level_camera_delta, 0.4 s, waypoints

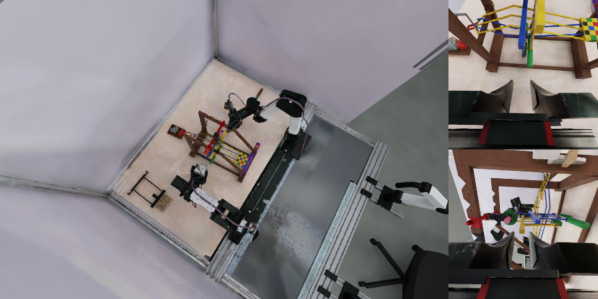R 27 1121 450, -85 -2 -52, -3 100 2, 33. L -114 1201 235, 36 40 84, 91 2 -40, 38. Camera 1298, 1 96 28, 100 -1 0

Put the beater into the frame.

R572454537527504509501 L391513471470448496499
